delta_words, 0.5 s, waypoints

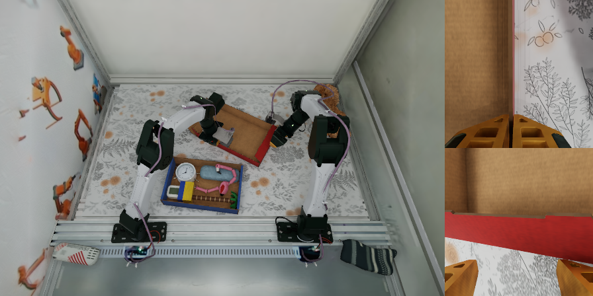R 227 883 545, -50 84 -21, 44 46 78, 60. L -23 908 553, 25 96 -8, -50 6 -87, 2. Camera 946, 0 87 50, 100 0 0

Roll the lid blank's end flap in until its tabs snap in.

R right 4 down 11 away 22 tipaway 3 cw 1 tipleft 1 close 1 L right 10 up 2 near 13 tipnear 2 cw 2 tipright 2 close 2
